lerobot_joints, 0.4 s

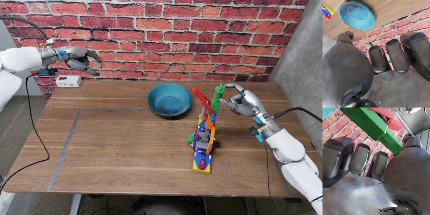R joints -60 -57 -7 -101 39 23 6, 567 -207 362, 21 98 9, -98 21 0, 50, tips -25 -126 250, -22 -187 251, -3 -137 150, 18 -140 143, 34 -151 127. L joints 1 61 36 -78 -5 -6 -35, 684 281 380, 2 -55 -84, 100 5 -1, 37, tips -47 142 238, -46 187 238, -19 146 142, 0 150 131, 19 159 122. Camera 41 8 890, 66 1 -75, 2 -100 0
{"right_j1.pos": -60.3, "right_j2.pos": -57.4, "right_j3.pos": -6.8, "right_j4.pos": -100.6, "right_j5.pos": 38.8, "right_j6.pos": 23.1, "right_j7.pos": 6.1, "right_grip.pos": 53, "right_thumb_x.pos": -25.1, "right_thumb_y.pos": -126.0, "right_thumb_z.pos": 249.9, "right_index_x.pos": -21.7, "right_index_y.pos": -186.9, "right_index_z.pos": 250.8, "right_middle_x.pos": -3.3, "right_middle_y.pos": -137.1, "right_middle_z.pos": 150.1, "right_ring_x.pos": 18.2, "right_ring_y.pos": -140.3, "right_ring_z.pos": 142.8, "right_little_x.pos": 34.3, "right_little_y.pos": -151.4, "right_little_z.pos": 126.6, "left_j1.pos": 0.5, "left_j2.pos": 61.4, "left_j3.pos": 35.6, "left_j4.pos": -77.9, "left_j5.pos": -4.7, "left_j6.pos": -6.3, "left_j7.pos": -35.3, "left_grip.pos": 40, "left_thumb_x.pos": -47.4, "left_thumb_y.pos": 142.5, "left_thumb_z.pos": 238.4, "left_index_x.pos": -46.3, "left_index_y.pos": 187.4, "left_index_z.pos": 237.9, "left_middle_x.pos": -19.1, "left_middle_y.pos": 145.8, "left_middle_z.pos": 141.9, "left_ring_x.pos": 0.0, "left_ring_y.pos": 150.1, "left_ring_z.pos": 131.4, "left_little_x.pos": 18.9, "left_little_y.pos": 158.8, "left_little_z.pos": 122.1}

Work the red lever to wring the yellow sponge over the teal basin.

{"right_j1.pos": -63.0, "right_j2.pos": -58.8, "right_j3.pos": -2.7, "right_j4.pos": -93.2, "right_j5.pos": 43.6, "right_j6.pos": 28.7, "right_j7.pos": 14.0, "right_grip.pos": 55, "right_thumb_x.pos": -24.9, "right_thumb_y.pos": -126.4, "right_thumb_z.pos": 249.8, "right_index_x.pos": -21.6, "right_index_y.pos": -186.5, "right_index_z.pos": 250.8, "right_middle_x.pos": -3.4, "right_middle_y.pos": -137.2, "right_middle_z.pos": 150.0, "right_ring_x.pos": 18.2, "right_ring_y.pos": -140.3, "right_ring_z.pos": 142.8, "right_little_x.pos": 34.2, "right_little_y.pos": -151.5, "right_little_z.pos": 126.6, "left_j1.pos": 0.5, "left_j2.pos": 61.4, "left_j3.pos": 35.6, "left_j4.pos": -77.9, "left_j5.pos": -4.7, "left_j6.pos": -6.3, "left_j7.pos": -35.3, "left_grip.pos": 43, "left_thumb_x.pos": -47.5, "left_thumb_y.pos": 142.5, "left_thumb_z.pos": 238.4, "left_index_x.pos": -46.2, "left_index_y.pos": 187.2, "left_index_z.pos": 237.9, "left_middle_x.pos": -19.1, "left_middle_y.pos": 145.8, "left_middle_z.pos": 141.9, "left_ring_x.pos": 0.0, "left_ring_y.pos": 150.1, "left_ring_z.pos": 131.3, "left_little_x.pos": 18.9, "left_little_y.pos": 158.8, "left_little_z.pos": 122.1}
